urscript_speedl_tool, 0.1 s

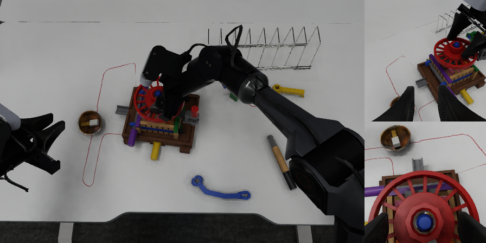R -56 705 391, -54 83 16, 28 0 96, 69. L -249 603 272, 51 46 73, 82 -1 -57, 23. Camera 853, -1 91 42, 100 1 0

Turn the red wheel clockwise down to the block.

speedl(in_tool([0.000, 0.000, 0.000, 0.00, 0.00, 0.00]), a=5) # right
rq_move(77) # right
speedl(in_tool([0.000, 0.000, 0.000, 0.00, 0.00, 0.00]), a=5) # left
rq_move(197) # left
